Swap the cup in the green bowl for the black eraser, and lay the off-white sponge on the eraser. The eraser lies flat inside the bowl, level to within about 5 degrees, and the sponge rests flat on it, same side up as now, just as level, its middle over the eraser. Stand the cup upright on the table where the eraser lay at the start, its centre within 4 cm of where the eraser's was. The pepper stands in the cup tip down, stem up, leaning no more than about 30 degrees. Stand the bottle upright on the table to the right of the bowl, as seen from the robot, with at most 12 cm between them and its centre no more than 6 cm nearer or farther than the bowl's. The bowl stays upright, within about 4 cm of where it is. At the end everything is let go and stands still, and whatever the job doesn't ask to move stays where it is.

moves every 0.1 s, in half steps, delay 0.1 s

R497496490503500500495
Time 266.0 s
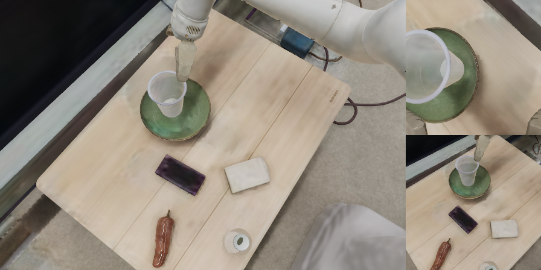C569 R481673367466590472522478405172e586604335

R495490476507502500495
R492478453514502499485
R489468438520502500487
R487462430522502499480
R487462430522502499487
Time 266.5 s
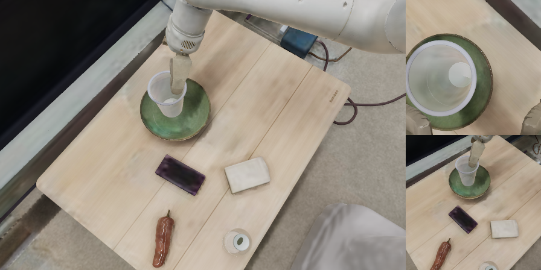C569 R478670356466592483519489402153e591596335

R489470446516500501488
R494476462511498502494
R499488486506500501500
R499494496
hold
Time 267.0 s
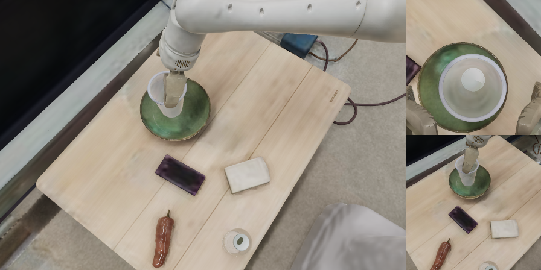C569 R476664346466594492518499402139e593587333

hold
R500512500
R500522500
R502538499
R502546499
R503544500
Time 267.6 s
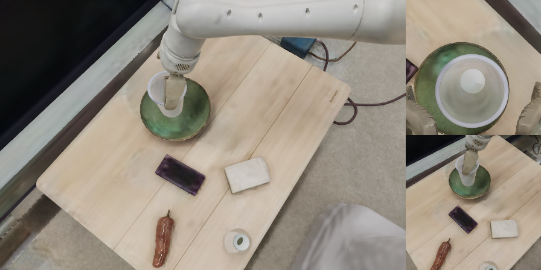C569 R476669346465594493518499402139e593589334

R503534500
R503520500502500499494
R503510500502500499494
R503504500500500500488
R502502499500500500488
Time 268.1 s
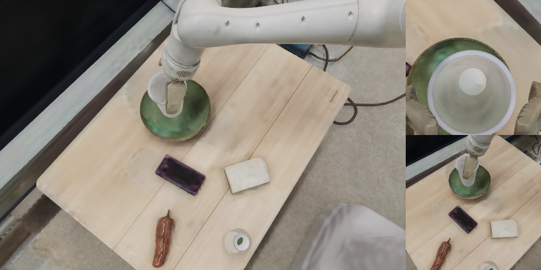C569 R476674346466594493518499402132e592591334

R502502499500500500488
R500502500500500500488
R500500500500500500488
R500500500500500500488
R500502500500500500488
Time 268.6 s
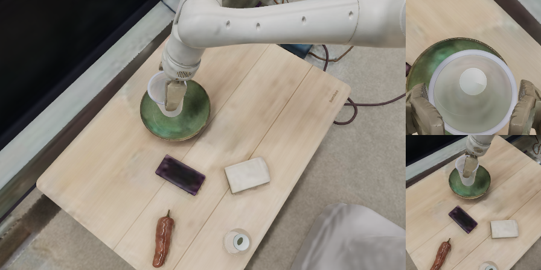C569 R476674346466594493518499402111e593591334

R500502500500500500488
R500500500500500500494
R500484500500500500494
R500468500500500500494
R493436490500500500504
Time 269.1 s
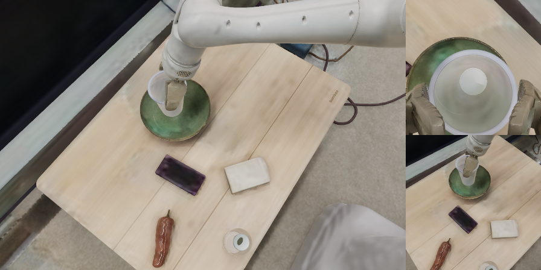C569 R476673346466594493518499402109e592590334

R486418478
R465416447
R451428422
R434450392
R427470377
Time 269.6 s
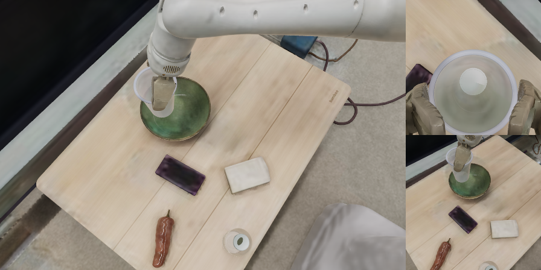C569 R470656336466594493516499401109e588583329

R424486370
R425490371
R437520390
R447544407
R469576439
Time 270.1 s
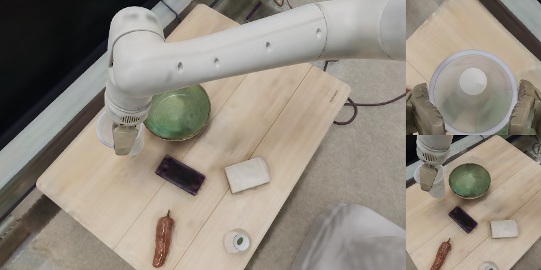C569 R453655308465594493517499401109e573582321

R483590460
R495580484
R500560493
R500532497
R503514498
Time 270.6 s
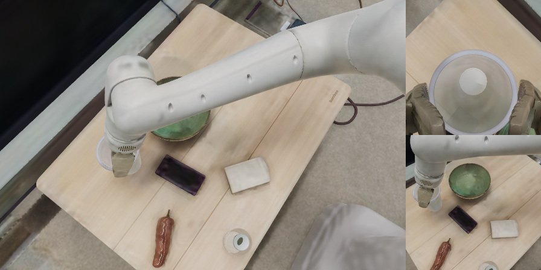C569 R449672302466594493518499402109e566590320

R500502497
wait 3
R500514500
R500528500
R502532499
R502528499
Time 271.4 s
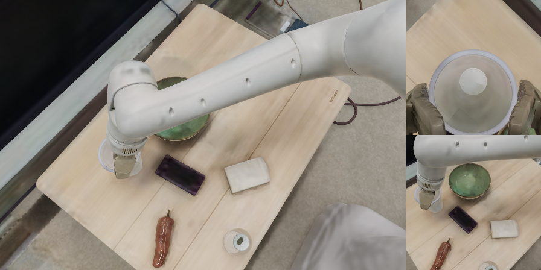C569 R449675302466594493518499402109e566591321

R502516499
R502508499
hold
hold
R500502500500498500519
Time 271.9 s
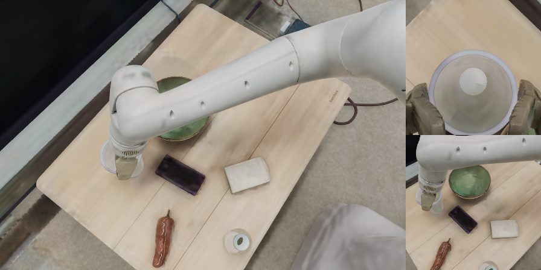C569 R449678302466594493518499402109e566593321

R500502500500498500519
R500500500499500498512
R500500500
hold
hold
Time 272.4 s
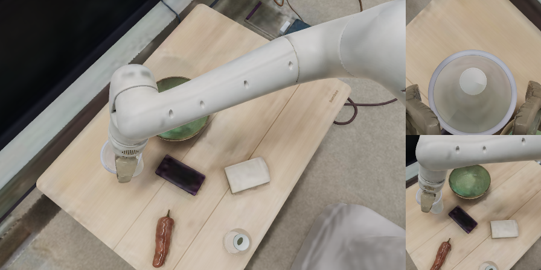C569 R449678302466594493518499402127e566593321

hold
R503486498
R507470500
R523464497499510496500
R538470497498518491500
R564500489498532484494
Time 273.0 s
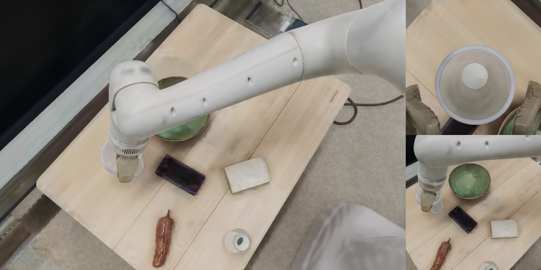C569 R453674301469595494513498401127e567590321

R585528486497546477494
R605550483497554470488
R616556480496560468488
R601556481495550474488
R582554486496540478488
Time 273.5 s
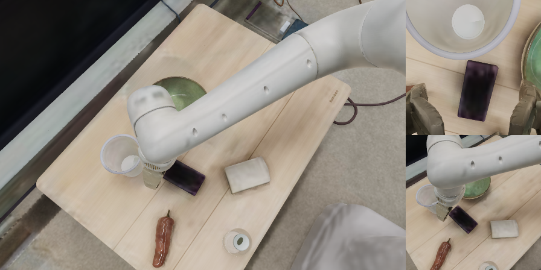C569 R476683297491600500466497406111e571588322

R548548491498524487489
R521542494498508494494
R507524500
R504510502e499496498
Re499490498
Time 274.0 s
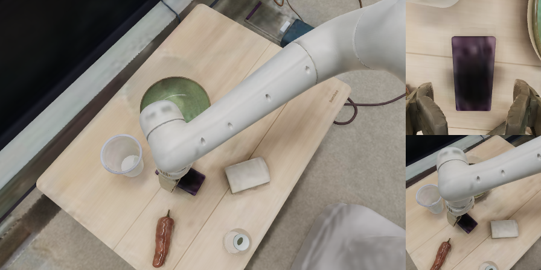C569 R485693295499600498452498412099e571592324

hold
hold
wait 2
R499520498
R499540498
R503552500
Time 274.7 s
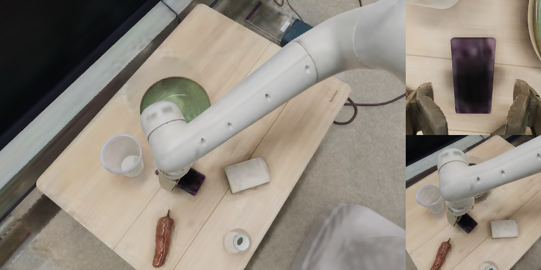C569 R485695295499600499452498412099e570591324

R503548500
R503530500500500500460
R502512499500500500460
R500502500500500500460
R501502502500500500460
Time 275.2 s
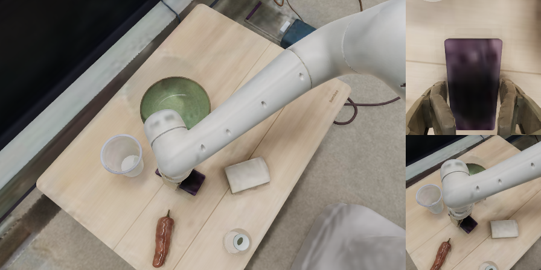C569 R485702295499600498452498412066e569596324

R501502502500500500460
R501502502500500500460
R500486497500500500460
R500470493
R498434487
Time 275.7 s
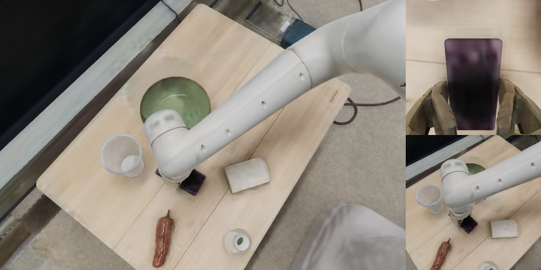C569 R485701295499600499452498412062e569594324

R496410485
R496402495
R498406504
R507434530501494502490
R515460549501488502490e534462505
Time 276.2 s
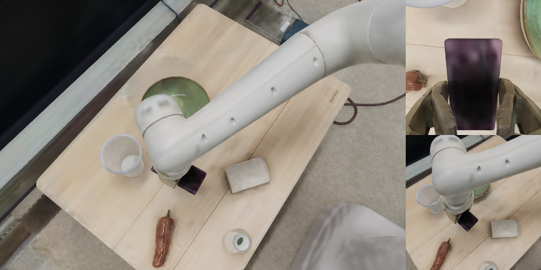C569 R486683293500600498452498412062e572585322

R525486586501484502490e542474516
R527494612501478502490
R516500631500476500490
R500502636500476500490
R478506627502476499490
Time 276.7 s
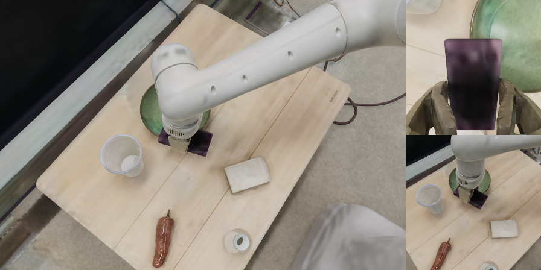C569 R489678317499600499474498403062e581582326

R464506618502476499490
R458514584500482500490
R465520559500488500490
R479528528499492498490e467516493
R490534513e478508494
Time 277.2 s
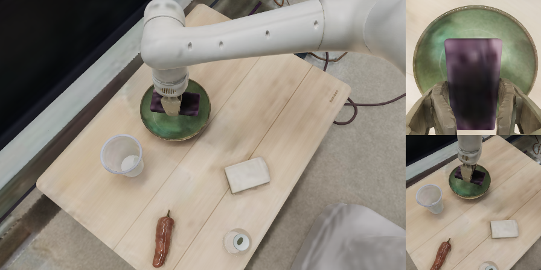C569 R482680340499600499491499400062e575589327

R496522505
R500508500
hold
hold
R499516498
R497532500
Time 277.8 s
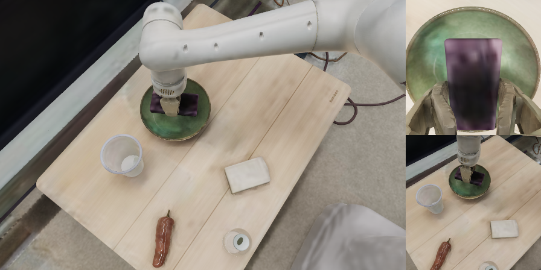C569 R481684341499600499492499400062e573591326

R500550500
R502558499
R503550500
R503540500
R500526500
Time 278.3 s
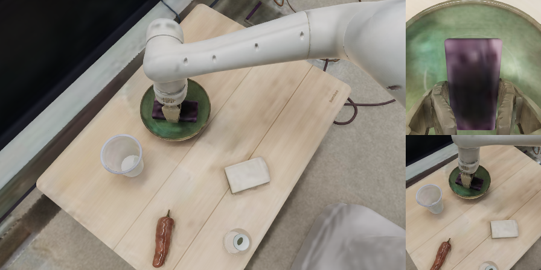C569 R481695341499600499492499400062e571596327

R500520500
R498510501
R500504503
hold
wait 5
R502502499500500500520
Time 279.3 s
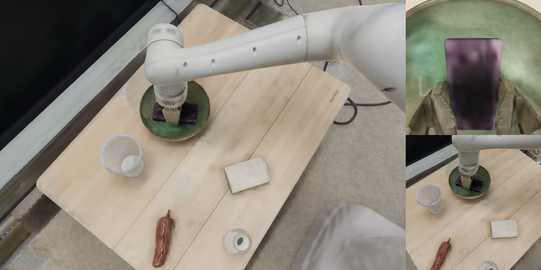C569 R481698341499600499492499400062e570598327

R502502499500500500520
R502502499500500500517
hold
hold
hold
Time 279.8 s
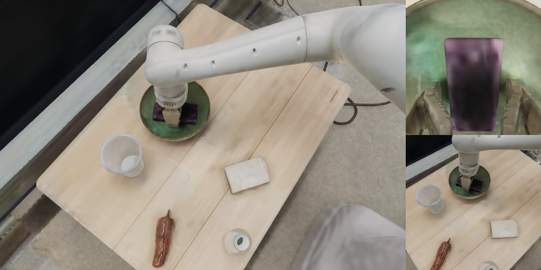C569 R481699341500600499492499400081e571597327

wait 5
R500482500
R500468500
R507442492
R515428486500496500500
R534428469500490500505
R552440453500488500505
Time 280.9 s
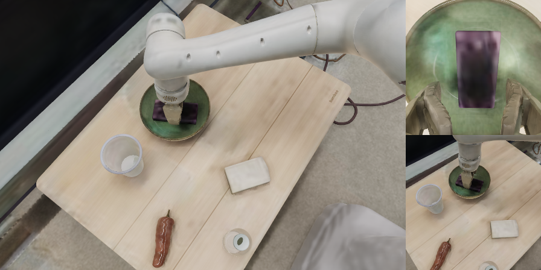C569 R482689340500600499493499400081e573592327

R578466434498484501507
R592484423500480503505
R601494418500478500508
R600494417500478500506
R600496417501478502508
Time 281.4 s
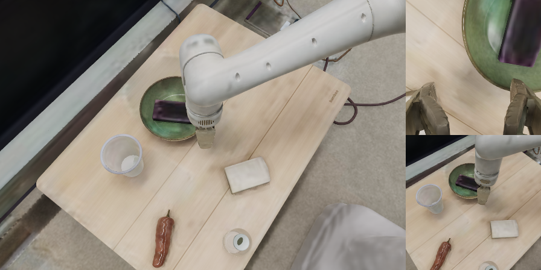C569 R504682319500600498511498401093e592577329

R602498416503478500506
R595500423502478499507
R586502428500480500505
R561522449500486500504
R542542466501490502500
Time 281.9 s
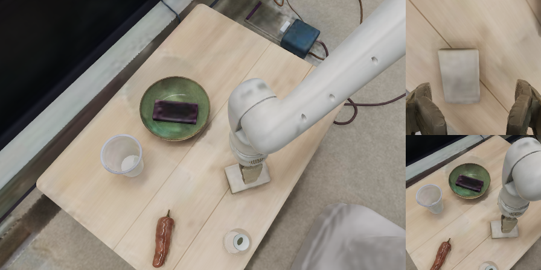C569 R527683298500600498529498404103e606569328

R521548482
R511544492
R502526499
R502512499
hold
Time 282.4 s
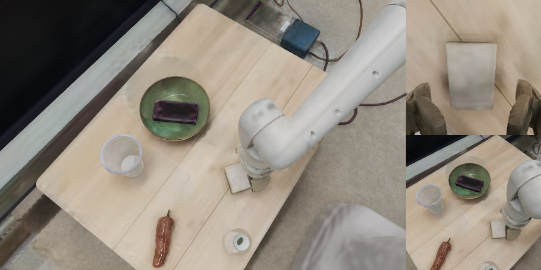C569 R531692295499600498532499405105e605572329

hold
R500522500
R500542500
R503550498
R502548496
R502530496499500498460
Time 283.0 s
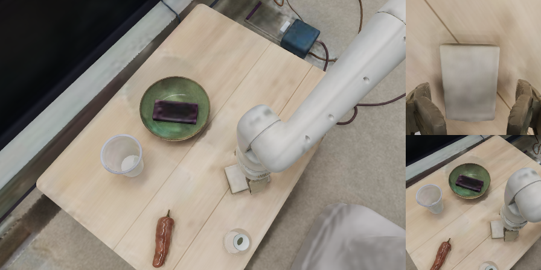C569 R531699295499600499532499405105e603576331

R503512498499500498460
R500502500499500498460
R500500500500500500460
R500500500500500500460
R500500500500500500460
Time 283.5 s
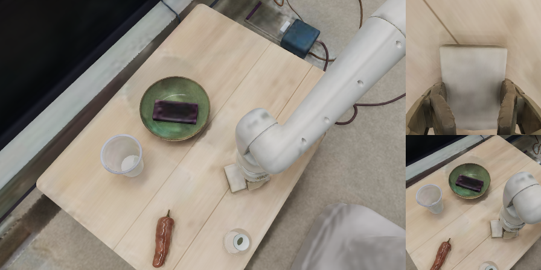C569 R531702295500600498532498405065e601578331

R500500500500500500460
hold
R500484500
R500468500
R494440505
R488422511500502500490
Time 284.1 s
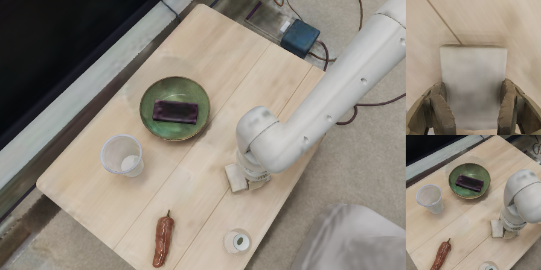C569 R531698294500600498532498405065e602576331

R467412530501508502490
R451414545501512502490
R427440566501516502490
R412464579500520500490
R404486582500522500490
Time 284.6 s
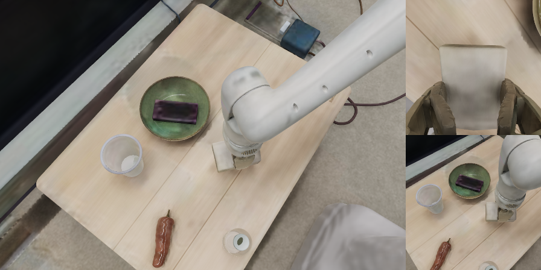C569 R520680306500600498523499403065e603570328

R403498584500522500490
R401502585499522498490
R400504583499522498490
R402504579500520500490
R407504576500520500490
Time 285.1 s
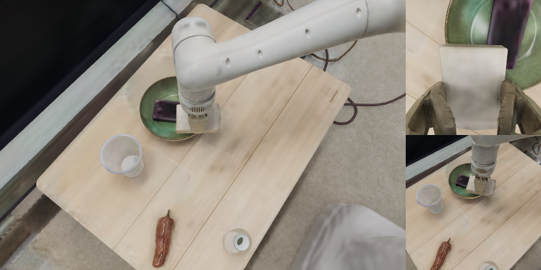C569 R495678329499600499503499400065e587579328

R426510558500516500490
R443518541499510498490
R467528520
R485534506
R496524501
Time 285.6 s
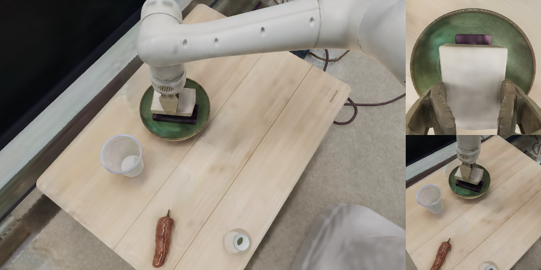C569 R481681341500600498492498400065e573589326

R500508503
Re498490497
Re498490497
hold
hold
